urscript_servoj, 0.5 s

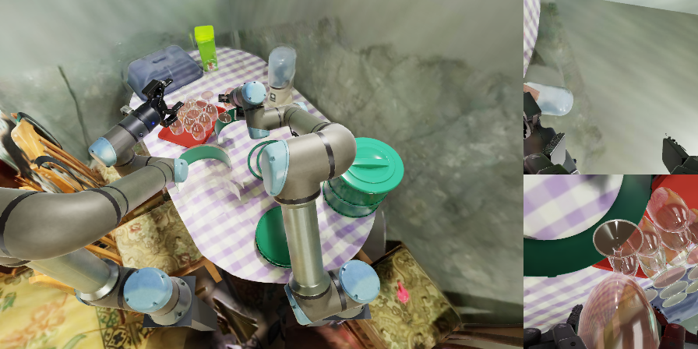R joints 105 -56 86 -169 -79 15, 765 91 228, 65 38 -66, -23 92 31, 62. L joints 81 -87 127 -221 -114 -276, 564 234 449, 84 -55 1, 5 10 99, 88. Camera -164 -33 1039, 55 0 -83, -3 -100 -2
servoj([1.8249, -0.9695, 1.5001, -2.9439, -1.3767, 0.2545]) # right
rq_move(74) # right
servoj([1.4113, -1.5114, 2.2114, -3.8514, -1.9934, -4.8157]) # left
rq_move(0) # left

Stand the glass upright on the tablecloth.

servoj([1.8884, -0.8128, 1.4434, -3.0013, -1.5620, -0.0100]) # right
rq_move(189) # right
servoj([1.4105, -1.5090, 2.2109, -3.8500, -1.9916, -4.8152]) # left
